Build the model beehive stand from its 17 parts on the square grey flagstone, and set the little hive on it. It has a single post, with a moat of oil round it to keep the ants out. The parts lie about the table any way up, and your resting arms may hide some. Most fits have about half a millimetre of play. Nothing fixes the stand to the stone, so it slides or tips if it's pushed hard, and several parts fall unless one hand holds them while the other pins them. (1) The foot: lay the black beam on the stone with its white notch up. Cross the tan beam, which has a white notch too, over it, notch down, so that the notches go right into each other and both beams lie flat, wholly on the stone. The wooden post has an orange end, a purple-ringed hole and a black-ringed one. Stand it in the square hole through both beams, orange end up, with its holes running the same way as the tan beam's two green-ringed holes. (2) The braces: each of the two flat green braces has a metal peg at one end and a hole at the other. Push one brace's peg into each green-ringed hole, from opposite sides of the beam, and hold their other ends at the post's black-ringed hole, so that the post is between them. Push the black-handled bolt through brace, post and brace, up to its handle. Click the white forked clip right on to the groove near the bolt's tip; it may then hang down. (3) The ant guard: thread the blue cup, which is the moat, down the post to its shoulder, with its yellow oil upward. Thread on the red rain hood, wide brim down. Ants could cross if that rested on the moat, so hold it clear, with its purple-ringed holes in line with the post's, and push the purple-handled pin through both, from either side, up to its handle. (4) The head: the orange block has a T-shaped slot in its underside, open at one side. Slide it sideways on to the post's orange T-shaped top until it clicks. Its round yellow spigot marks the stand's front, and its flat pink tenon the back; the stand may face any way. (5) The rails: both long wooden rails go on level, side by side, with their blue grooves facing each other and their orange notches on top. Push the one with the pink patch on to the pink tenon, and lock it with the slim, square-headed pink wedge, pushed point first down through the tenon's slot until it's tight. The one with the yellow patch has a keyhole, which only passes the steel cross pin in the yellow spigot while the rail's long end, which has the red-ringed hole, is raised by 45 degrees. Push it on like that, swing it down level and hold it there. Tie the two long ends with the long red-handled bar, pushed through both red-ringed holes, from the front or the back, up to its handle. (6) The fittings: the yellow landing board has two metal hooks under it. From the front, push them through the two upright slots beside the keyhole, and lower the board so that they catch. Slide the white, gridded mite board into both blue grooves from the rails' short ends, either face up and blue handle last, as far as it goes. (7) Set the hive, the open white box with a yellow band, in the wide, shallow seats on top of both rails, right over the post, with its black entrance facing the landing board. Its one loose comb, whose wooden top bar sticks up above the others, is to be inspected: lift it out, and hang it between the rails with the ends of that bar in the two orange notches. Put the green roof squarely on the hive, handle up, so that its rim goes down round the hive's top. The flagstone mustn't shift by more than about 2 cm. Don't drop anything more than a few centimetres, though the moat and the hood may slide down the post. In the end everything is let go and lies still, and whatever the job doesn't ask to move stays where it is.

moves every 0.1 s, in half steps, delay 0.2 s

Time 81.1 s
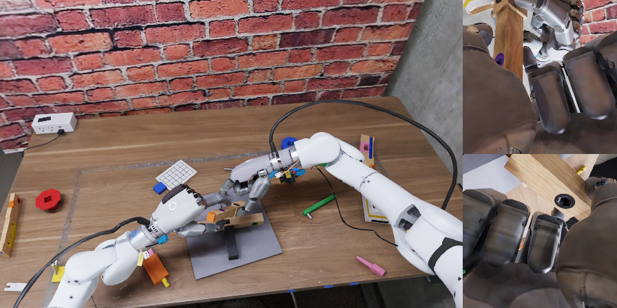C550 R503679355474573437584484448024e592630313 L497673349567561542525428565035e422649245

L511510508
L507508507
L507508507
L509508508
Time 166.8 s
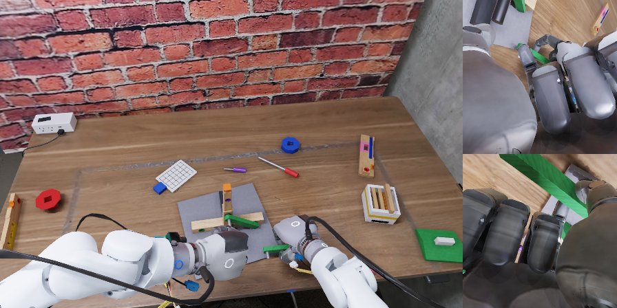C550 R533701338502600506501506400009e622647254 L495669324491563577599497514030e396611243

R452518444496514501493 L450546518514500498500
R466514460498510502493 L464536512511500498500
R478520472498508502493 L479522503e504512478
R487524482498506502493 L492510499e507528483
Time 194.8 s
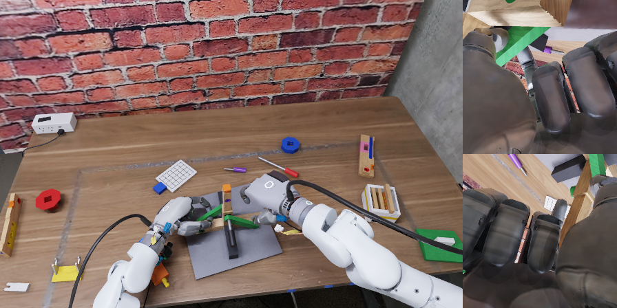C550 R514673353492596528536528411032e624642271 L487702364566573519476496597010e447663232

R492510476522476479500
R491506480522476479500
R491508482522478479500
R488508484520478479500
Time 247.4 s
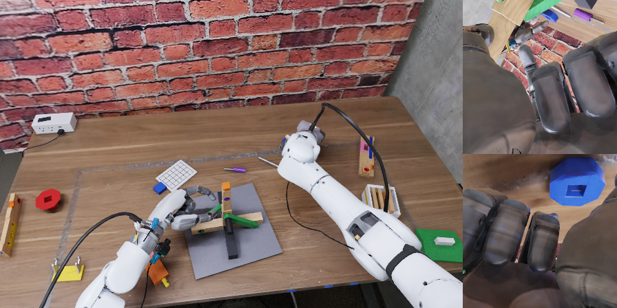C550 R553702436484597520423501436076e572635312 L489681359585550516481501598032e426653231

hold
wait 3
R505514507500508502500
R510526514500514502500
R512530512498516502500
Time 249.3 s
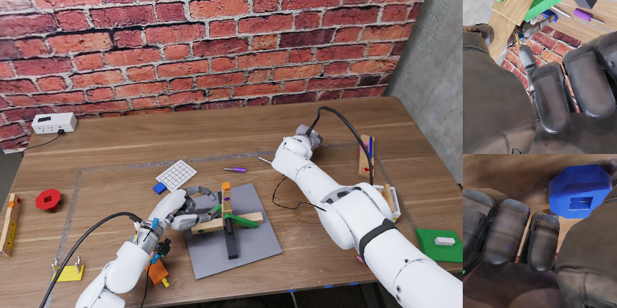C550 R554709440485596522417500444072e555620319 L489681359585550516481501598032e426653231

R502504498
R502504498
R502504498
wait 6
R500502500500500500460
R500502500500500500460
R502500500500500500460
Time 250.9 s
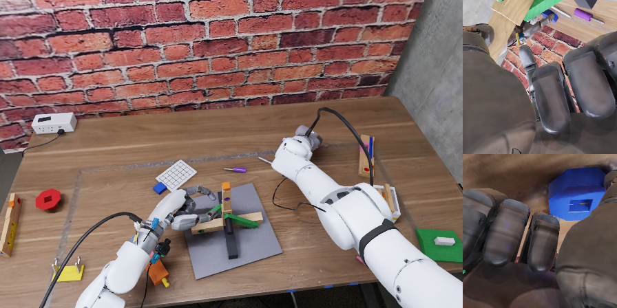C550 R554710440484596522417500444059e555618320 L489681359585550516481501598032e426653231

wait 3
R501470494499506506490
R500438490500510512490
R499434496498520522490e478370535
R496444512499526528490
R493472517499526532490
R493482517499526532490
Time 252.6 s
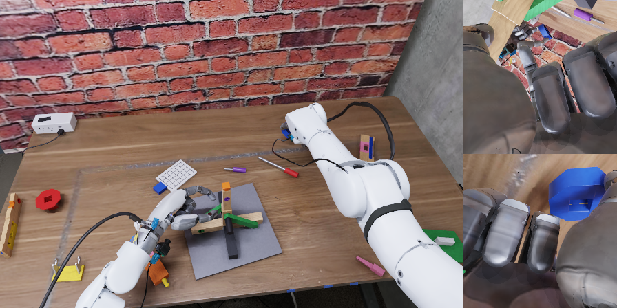C550 R552695445448577537415451482059e560609325 L489681359585550516481501598032e426653231

R496440522517516535490e514600462
R496446512517514535490
R504432503519506531490
R507416495523502532490
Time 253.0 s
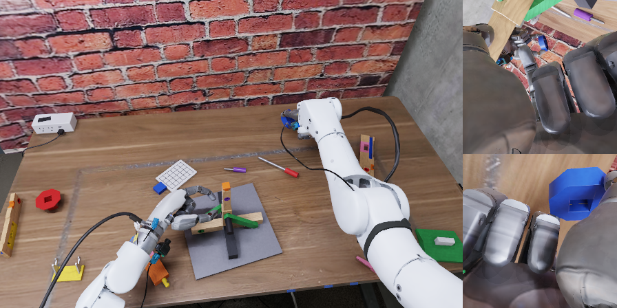C550 R550686449436560548427433488059e563620321 L489681359585550516481501598032e426653231

R513410472524492528490
R524408453524484524490
R535414435522478516490
R535422423517474509490
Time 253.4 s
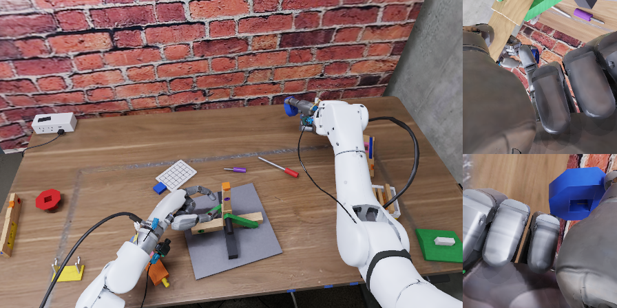C550 R550669446424537553444421475059e568635312 L489681359585550516481501598032e426653231

R536430413512472504490
R537434409510472502490
R535450419506478499490
R532462430504482499490e582502467
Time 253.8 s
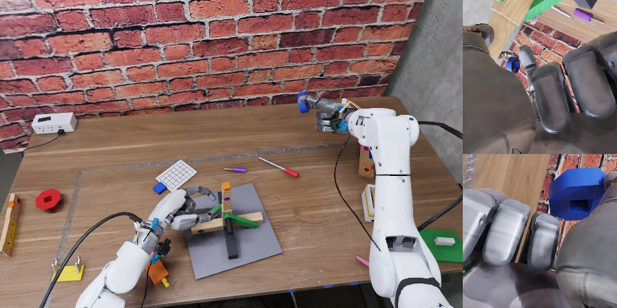C550 R556654431412526541457421457059e584645302 L489681359585550516481501598032e426653231

R524466437502482498490e580494468
R524480461503490496490
R523480461500490498490
R517476444500484500490
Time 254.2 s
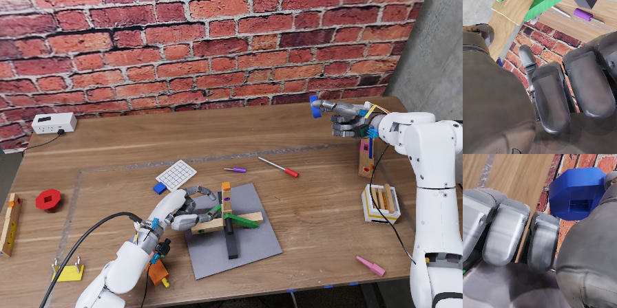C550 R562646417408525529463422450059e600645296 L489681359585550516481501598032e426653231

R532472442501486496490
R523482459501492496490
R516486466500494498490
R512488465500492500490e542484478
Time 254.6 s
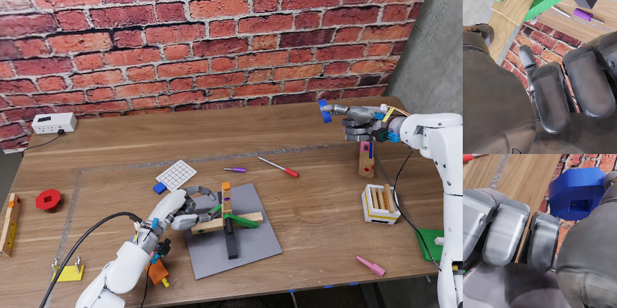C550 R566642408406526521467422446059e609643291 L489681359585550516481501598032e426653231

R517488468500494498490e544480477
R522492479501498496490
R513494482500496498490
R507494483
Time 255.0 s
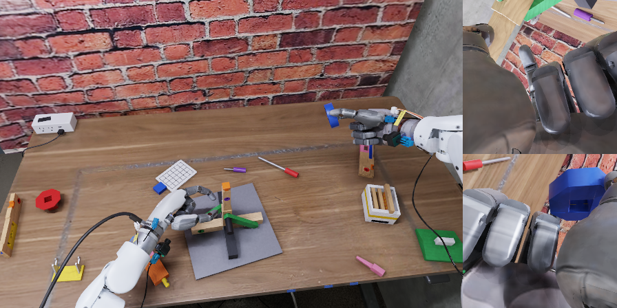C550 R568640401405527516469423445059e616640287 L489681359585550516481501598032e426653231

R507494485500498500490
R505494485500496500490e524486488
R507494485e529482486
R514496490
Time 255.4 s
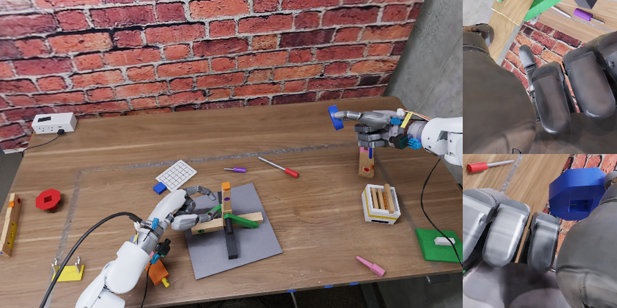C550 R569638398405527513470422444059e619639285 L489681359585550516481501598032e426653231

R509500493
hold
Re511490498
Re510490500
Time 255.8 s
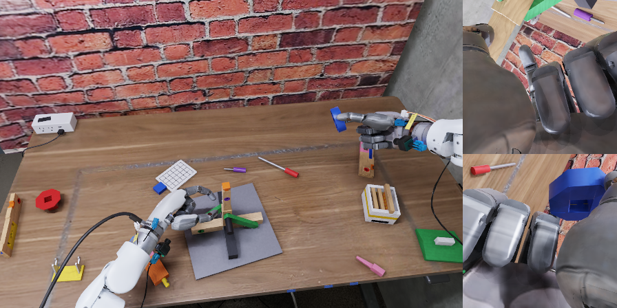C550 R571638396405527513470423444059e623637283 L489681359585550516481501598032e426653231

R504500503
hold
hold
hold
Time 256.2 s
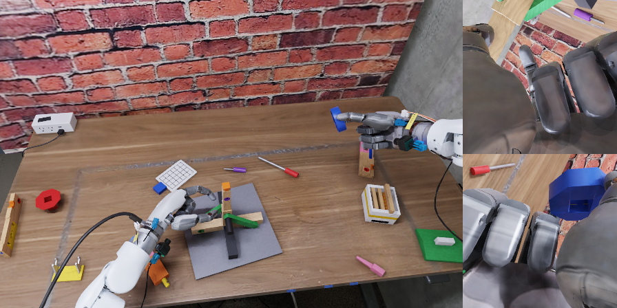C550 R570638396405527513470423444059e624636282 L489681359585550516481501598032e426653231

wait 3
R500504502498492514490
R497508504495488530490
R502516500492488535490
R499520496492490537490e505504483
R493518491494492539490e500514478
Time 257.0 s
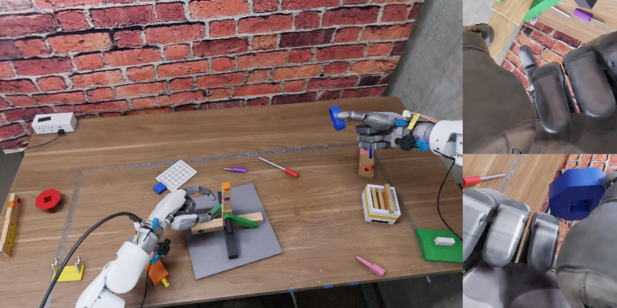C550 R570637396401515507484419444059e624636282 L489681359585550516481501598032e426653231

R494522487494496538490
R489520480494498538490
R488514476496498540490
R488512472498498540490
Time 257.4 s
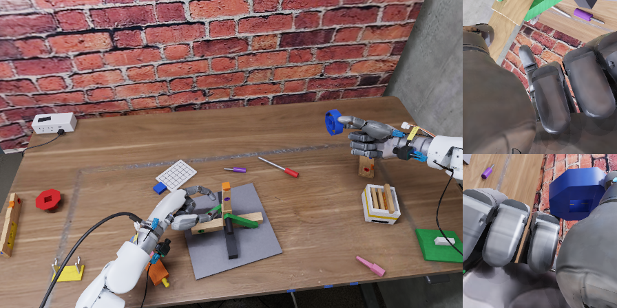C550 R567640394401488501509416446059e623640278 L489681359585550516481501598032e426653231

R487514469498500540490
R481514465498500538490
R480512460498500538490
R477510456498500540490
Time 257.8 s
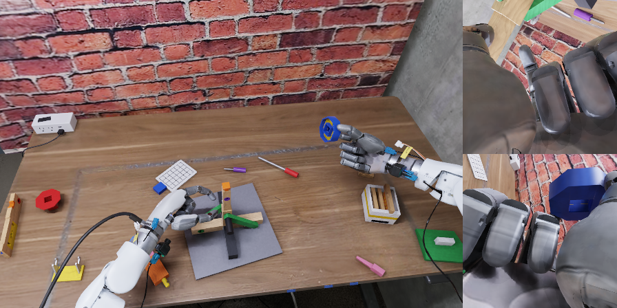C550 R564641389408462500533421448059e616648272 L489681359585550516481501598032e426653231

R475512451496502540490
R470512447496500540490
R469512442496500538490
R463512439494500538490
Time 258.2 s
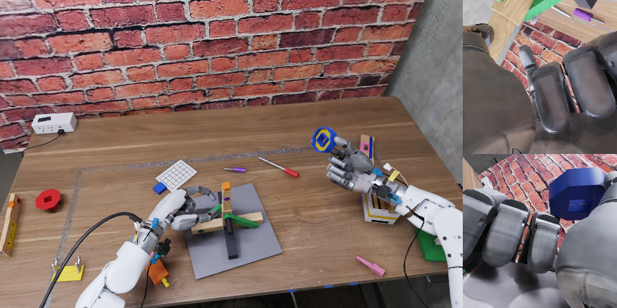C550 R559643380422438501553432449059e607657262 L489681359585550516481501598032e426653231

R458512436492500537490
R473508457494500523490
R472508461493500519490
R472504461493500521490
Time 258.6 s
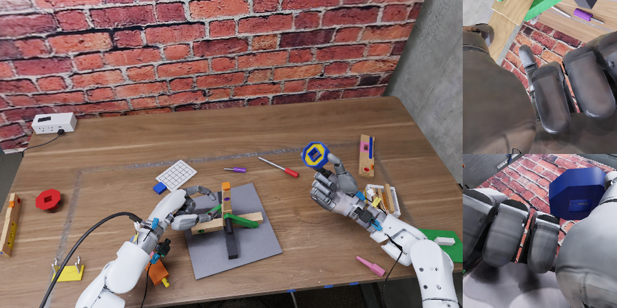C550 R551645370440420504568445452059e596662251 L489681359585550516481501598032e426653231

R466512458491500521490e471504453
R478508472494500513490e485500467
R479508480492500509490
R480508485492500511490
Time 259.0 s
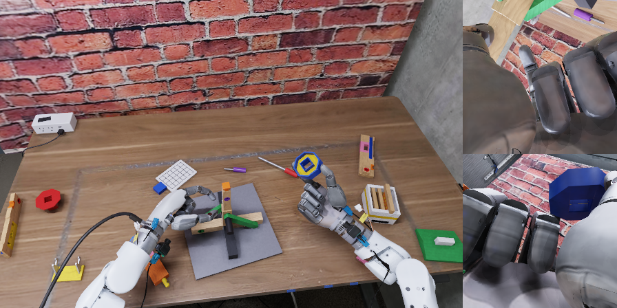C550 R546646363451414509575452454059e590664243 L489681359585550516481501598032e426653231

R480508485492500511490
R484506489493500507490
R485504490495500507490
R487504490495500507490
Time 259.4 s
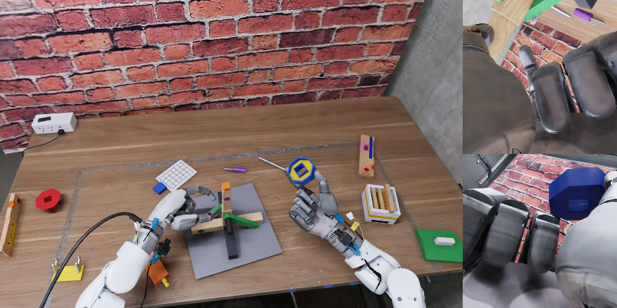C550 R542648361456411513578455456059e586664239 L489681359585550516481501598032e426653231

R487504490495500507490
R487504490495500505490
R491502492
R497500495
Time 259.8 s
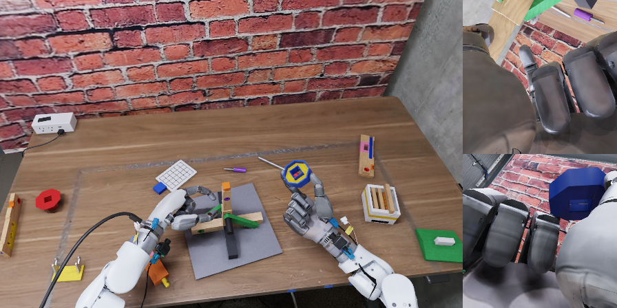C550 R540648359460410517580457458059e584664237 L489681359585550516481501598032e426653231

hold
hold
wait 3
L510458502503508505540
L518418503509518508540
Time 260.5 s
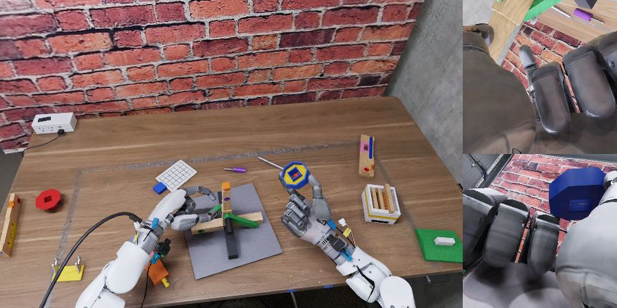C550 R539649358461410517580457458059e583664236 L489681359585550516481501598032e425653232

L529388509517524509525
L537390512516524511508
L551396510518524513500
L559402510518526515500
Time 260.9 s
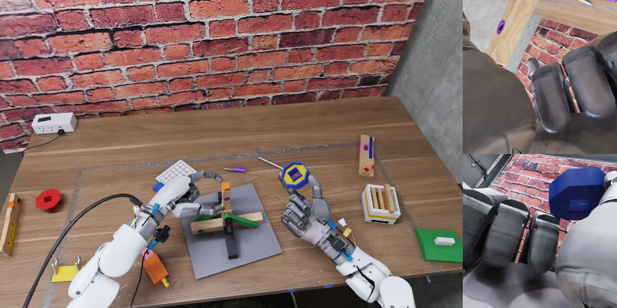C550 R539649358461410517580457458059e583664236 L493667359584553508493495600074e422651236

L574416506518526517500
L582424507519526517500
L585442504518522515500
L578460505514518512500
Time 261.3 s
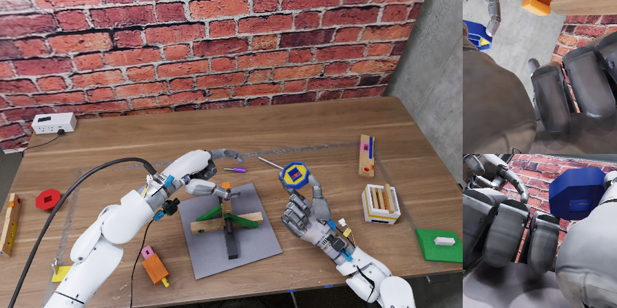C550 R539649358461410517580457458059e583664236 L505651360578562501512484598075e420648247

L569474501511514510500
L544482501507508505500
L536492502505506505500
L536498502503506505500
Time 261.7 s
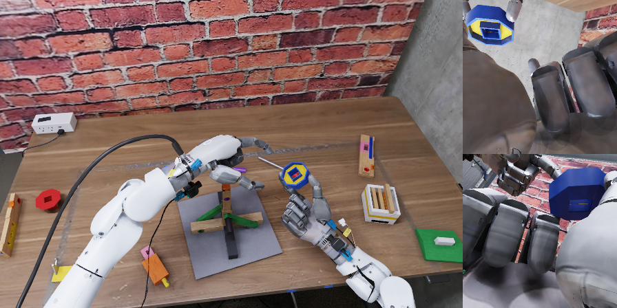C550 R539649358461410517580457458059e583664236 L519644361573568498524477594075e423647258

L538498500504506503500
L530500501504504503500
L524502502
L520500501502502502500
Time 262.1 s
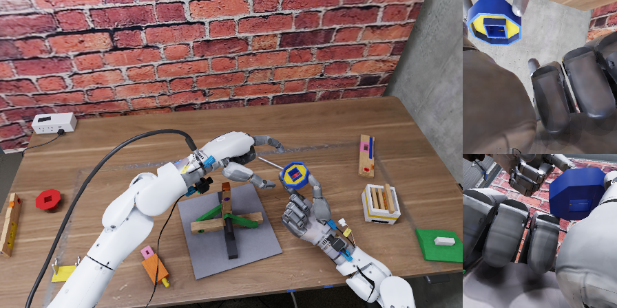C550 R539649358461410517580457458059e583664236 L525643361571571498528475593075e426647261

L518500503
L518500501502504502500
L518500499
L516500501502502502500
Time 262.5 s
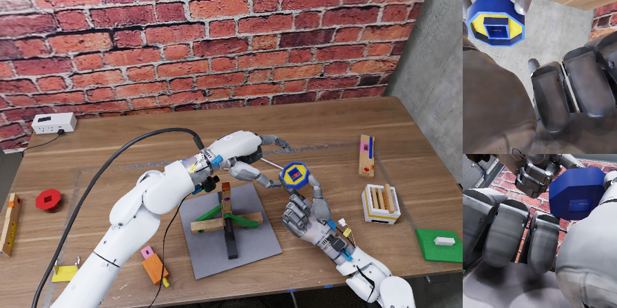C550 R539649358461410517580457458059e583664236 L529643362570572498529474592075e427647263

L510500500
L506500499
L504500499
L504500499
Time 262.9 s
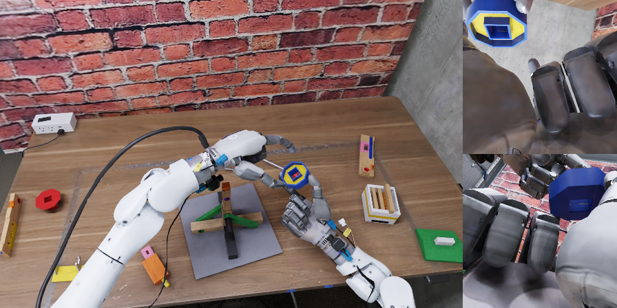C550 R539649358461410517580457458059e583664236 L531643362569572498531473591075e428647265

hold
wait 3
L508510499
L517518497498500500500
L519520497496502497500
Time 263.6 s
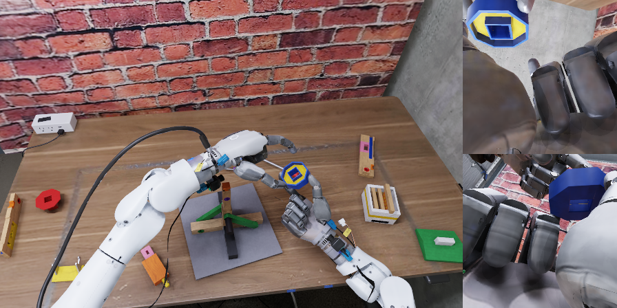C550 R539649358461410517580457458059e583664236 L531643362569573498531473591075e429647265

L511514498
L508512499
L508508499
L510512500
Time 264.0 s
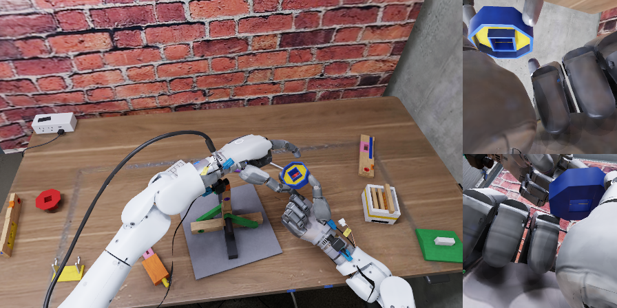C550 R539649358461410517580457458059e583664236 L534646361569572496532475591075e430648265

L508510499
L508510499
L508510499
L508510499
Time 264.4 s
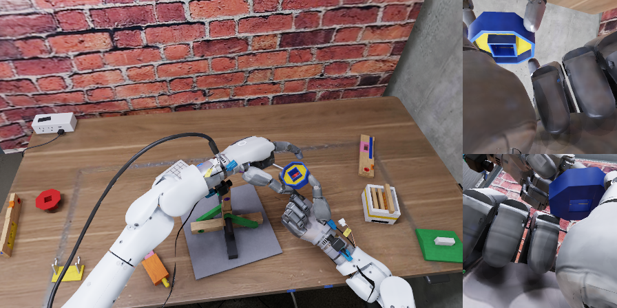C550 R539649358461410517580457458059e583664236 L536648361569572496532474591075e431649265

L504506499500500500460
L502502498500500500460
L500502500500498500460
L500502500500498500460
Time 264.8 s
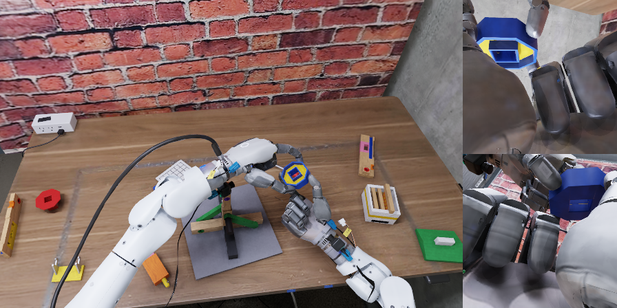C550 R539649358461410518580457458059e583664236 L537649361569572496532474591060e432649265

L498502500500500498460
hold
hold
hold
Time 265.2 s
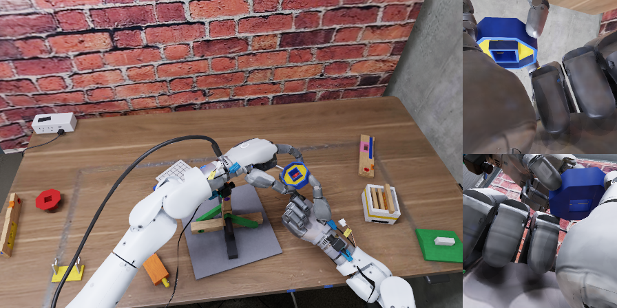C550 R539649358461410518580457458059e583664235 L537649361569572497531474591060e432649265

hold
R500500500500500500520
R500500500500500500520
R500500500500500500517
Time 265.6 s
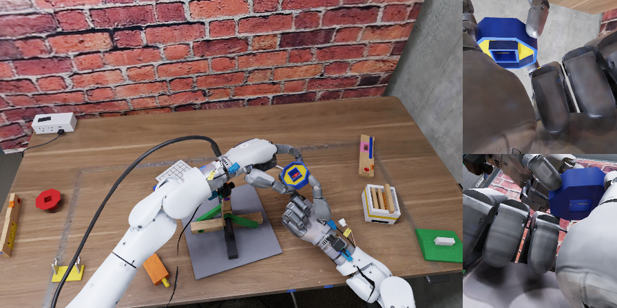C550 R539649358461410518580457458059e583664235 L537649361570572497531474591060e432649265

hold
hold
hold
hold
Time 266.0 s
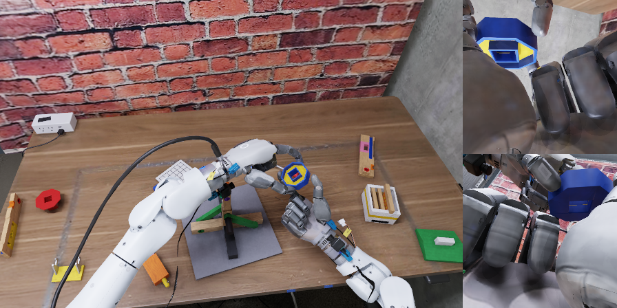C550 R539649358461410518580457458073e583664236 L537650361570572496531474591060e432649265

R507514497
R511526496
R513534496
R509522497
R506520499
R507520497
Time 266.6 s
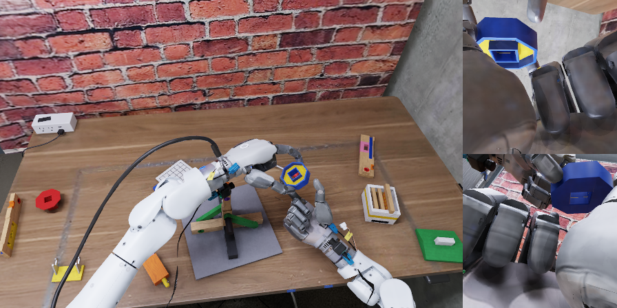C550 R541652357461409517580458458073e584664236 L537650361570572496531474591060e432649265

R507520497
R506518499
R506520499
R506520499
